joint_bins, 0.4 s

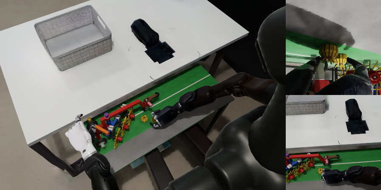R joints -51 -13 94 34 -103 5 -28, 398 62 -105, 59 37 -71, -53 85 0, 51, tips 1 80 170, -1 145 184, -14 93 121, -32 100 124, -51 106 119. L joints -1 37 -3 -3 25 8 14, 450 362 72, 73 -43 -52, 68 40 62, 51, tips -4 89 165, -5 159 169, 12 111 112, 28 109 113, 48 110 110. Camera -14 345 882, 48 -26 -84, -47 -88 0

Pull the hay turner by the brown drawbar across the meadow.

146 110 103 60 135 156 213 154 128 128 128 128 128 128 128 128 128 128 128 128 128 128 128 128 128 128 128 128 128 128 153 128 128 128 128 128 128 128 128 128 128 128 128 128 128 128
